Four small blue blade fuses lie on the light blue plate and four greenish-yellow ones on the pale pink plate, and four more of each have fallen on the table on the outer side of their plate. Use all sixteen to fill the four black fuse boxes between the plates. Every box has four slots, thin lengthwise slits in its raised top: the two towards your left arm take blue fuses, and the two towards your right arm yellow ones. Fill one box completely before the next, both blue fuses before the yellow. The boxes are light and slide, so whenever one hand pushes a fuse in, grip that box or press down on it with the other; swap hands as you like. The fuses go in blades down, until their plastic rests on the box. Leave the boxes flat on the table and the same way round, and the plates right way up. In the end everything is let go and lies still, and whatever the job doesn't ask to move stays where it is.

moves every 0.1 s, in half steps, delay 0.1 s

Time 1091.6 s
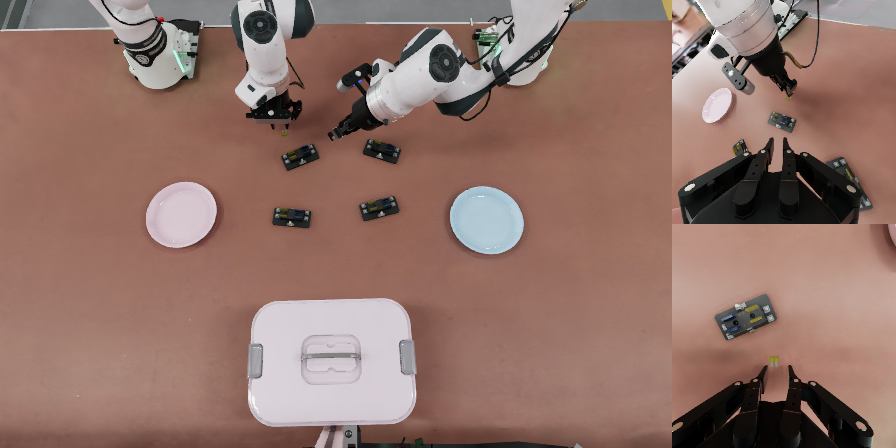C570 R457755417498600500400498499035e418620505 L495725391443581513563533570018e620608417

R517502494499502494500 L478490486496502511500
R517502494499502494500 L478490486496502509500
R517502494499502494500 L478490486496502509500
R515502495499502494500 L478490486496502509500
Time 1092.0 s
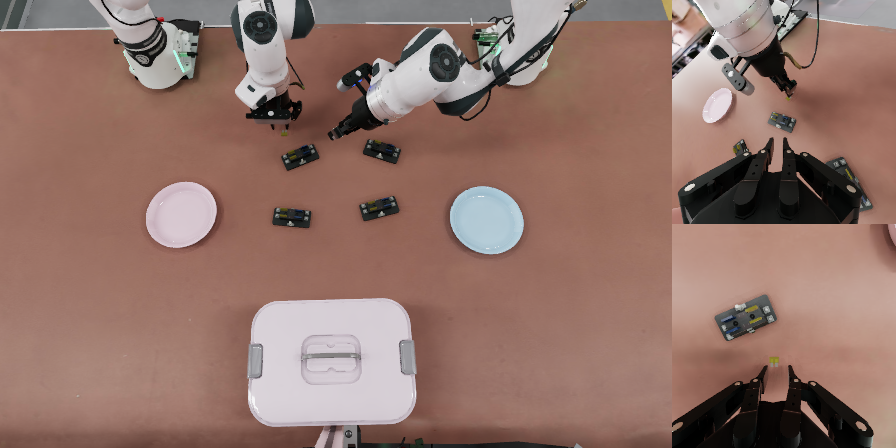C570 R457755417498600500400498499035e418620505 L495725391443581513563533570018e620608417

R515504495499502494500 L478490486496502509500
R515504495499502494500 L478490486496502509500
R515504495499502494500 L478490486496502509500
R515502495499502494500 L479492490498502509500
R515502495499502494500 L482494494500502508500
R513502495 L485494495501502506500
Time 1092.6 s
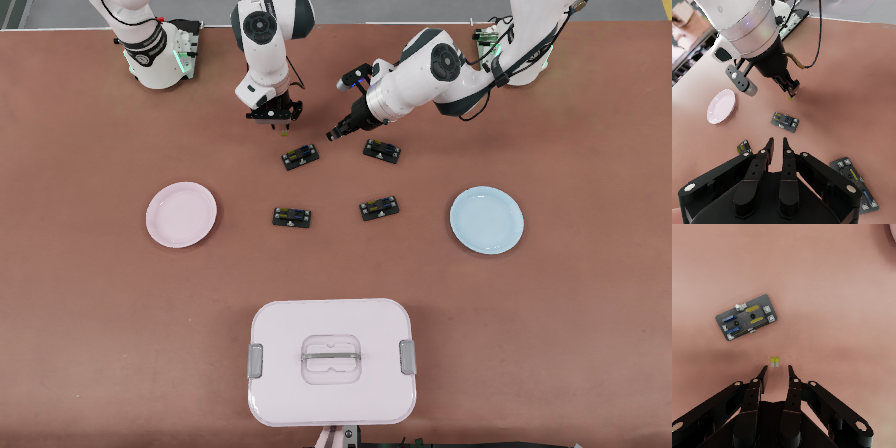C570 R458755417498600500400498500035e418620505 L494724390441580512563537569018e621608416

R511502495 L488494494
R511502495 L490494492
R509502496 L492492492
R509502496 L492492494
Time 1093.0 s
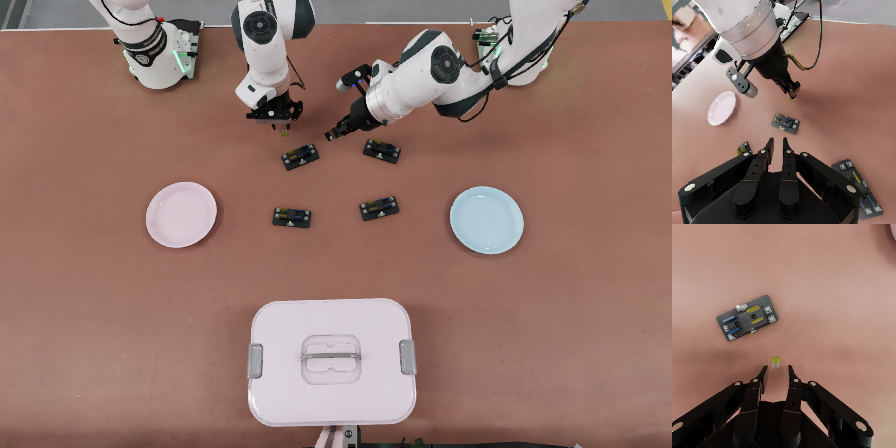C570 R458755417499600500400499500035e418621505 L493725391440579512563537569018e621609415

R507502494 L492494494
R507502494 L492494494
R505502497 L492494494
R505502497 L492494494
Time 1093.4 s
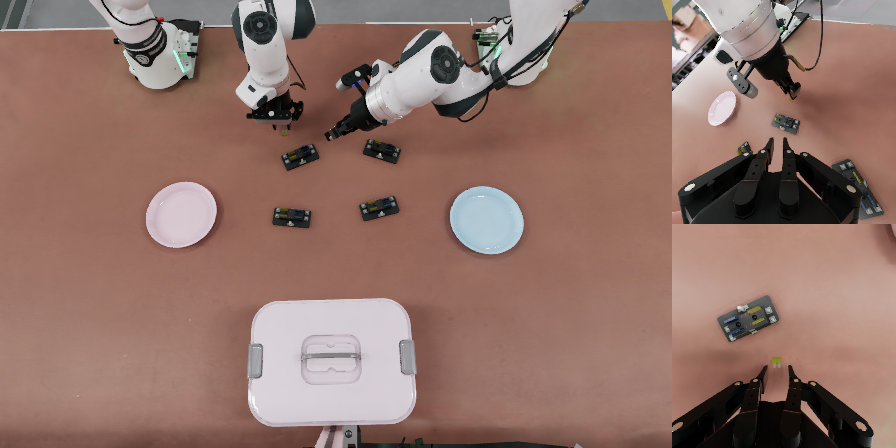C570 R459755417499600500400499501035e418621505 L493724390440579512563537569018e621609415

R505502497 L492494494
R505500497 L495494495
R505500497 L495496497
R505500497
R505500497
